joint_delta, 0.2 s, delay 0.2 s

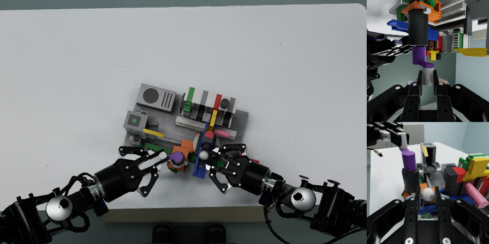R joints 50 -29 -22 80 60 39 5, 335 -32 101, 44 86 -25, 89 -45 1, 27. L joints -55 48 20 -103 -63 -34 -4, 326 79 171, 47 -84 -26, 87 49 0, 19. Camera 186 27 1243, 21 0 -98, -1 -100 0

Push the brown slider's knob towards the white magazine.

R484494489551447489564499 L500500500500500500500481
